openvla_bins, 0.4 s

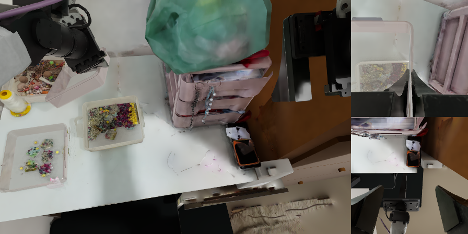R 200 -42 319, -13 -3 99, 99 -11 13, 87. L -180 -134 511, 8 -21 97, 90 -40 -16, 3. Camera 564, 8 -47 -88

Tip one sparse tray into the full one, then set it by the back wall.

128 128 128 128 128 128 255 127 133 164 148 87 159 0
